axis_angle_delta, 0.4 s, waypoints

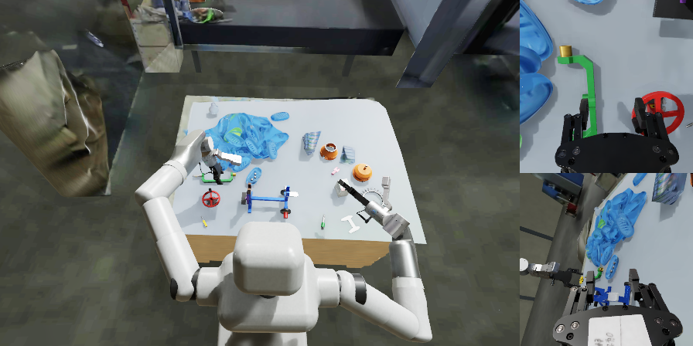R 438 -321 236, 78 60 -19, 18 -51 -84, 40. L 534 220 100, -1 -20 -98, -100 -6 3, 55. Camera -122 19 1243, 51 1 -86, 3 -100 1

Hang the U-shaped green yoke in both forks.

right position: 0.0 0.0 0.0; gripper: 4.0
left position: 1.6 4.6 -2.0; rotation: -0.85 -0.46 0.25 2.9; gripper: 4.6
